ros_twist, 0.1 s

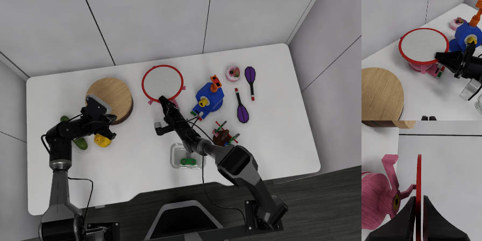R 473 23 120, 89 42 -14, 13 6 99, 5. L 381 194 257, 38 -53 -76, -76 -65 7, 0. Camera 65 2 1257, 27 -3 -96, -13 -99 0

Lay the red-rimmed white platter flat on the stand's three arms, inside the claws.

right_twist: {linear: {x: 0.004, y: 0.004, z: -0.020}, angular: {x: 0.00, y: 0.00, z: 0.00}}
right_gripper: {position: 0.000}
left_twist: {linear: {x: 0.000, y: 0.000, z: 0.000}, angular: {x: 0.00, y: 0.00, z: 0.00}}
left_gripper: {position: 0.000}
